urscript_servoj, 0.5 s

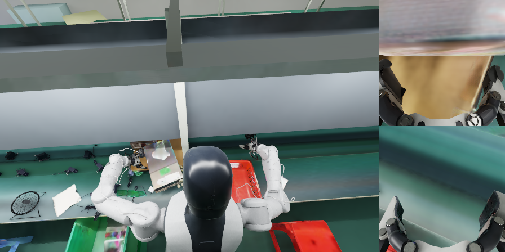R joints -65 -41 90 -77 -39 -31 47, 555 -443 158, 74 31 -60, 38 -93 -2, 120. L joints 24 -27 -8 -56 70 -55 29, 475 405 107, 32 -64 -70, -93 -34 -12, 120. Camera -90 42 1258, 62 -2 -79, -6 -100 -3
servoj([-1.1265, -0.7168, 1.5633, -1.3506, -0.6722, -0.5359, 0.8233]) # right
rq_move(0) # right
servoj([0.4251, -0.4654, -0.1471, -0.9802, 1.2279, -0.9675, 0.5008]) # left
rq_move(0) # left

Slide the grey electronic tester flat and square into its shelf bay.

servoj([0.4091, -0.4299, -0.1164, -1.0772, 1.0723, -0.9220, 0.3544]) # left
